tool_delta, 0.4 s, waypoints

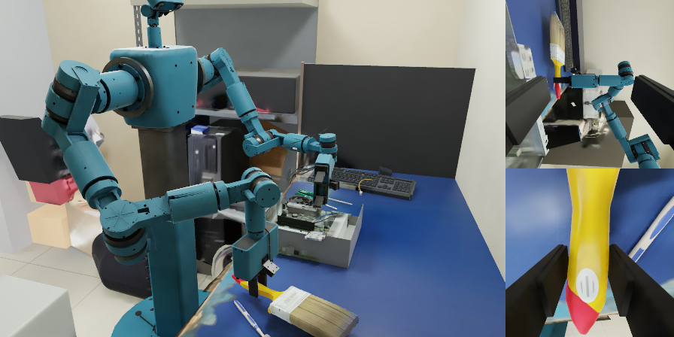R 13 626 836, 4 100 2, -56 4 -83, 32. L 197 476 1088, -28 4 -96, -2 -100 -4, 72. Camera 671, 0 34 94, 100 0 0

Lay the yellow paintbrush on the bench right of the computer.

R500501516500501500468 L500500500500500499500
